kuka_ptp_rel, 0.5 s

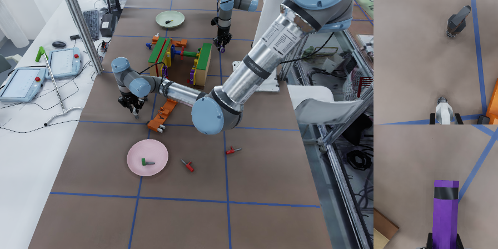R joints 10 -81 122 -86 96 144, 202 -215 55, 0 0 -100, -89 -46 0, 31. L joints -57 -131 -64 -106 -128 52, 688 354 73, 0 -1 -100, -99 11 0, 29. Camera 377 1112 1026, 3 -58 -82, -100 -4 0

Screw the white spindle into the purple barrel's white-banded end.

R: GRIP(0.0)
L: PTP_REL {A1 -0.03, A2 0.00, A3 -0.06, A4 0.09, A5 -0.01, A6 0.32}
L: GRIP(0.0)
